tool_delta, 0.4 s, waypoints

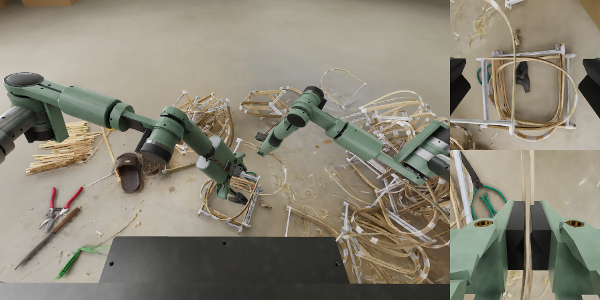R 152 661 584, -12 88 45, 51 -33 79, 4. L 45 580 373, 45 89 11, -40 30 -86, 74. Base. Camera 899, 0 75 66, 100 0 0

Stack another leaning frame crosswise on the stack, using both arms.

R530472500506503495496 L499501500500500500501
